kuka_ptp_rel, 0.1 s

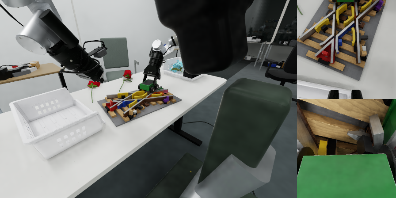R joints -55 -46 59 -66 -105 54 -3, 331 -113 97, -14 57 -81, -97 -24 0, 72. L joints -69 103 -99 -117 -25 -23 19, 243 273 242, 14 -60 -79, -97 -22 0, 16. Camera -295 509 447, 62 -62 -48, -70 -71 0

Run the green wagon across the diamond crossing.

R: PTP_REL {A1 0.13, A2 -0.33, A3 -0.40, A4 0.75, A5 -0.57, A6 0.61, A7 -1.16}
R: GRIP(66.3)
L: GRIP(15.9)
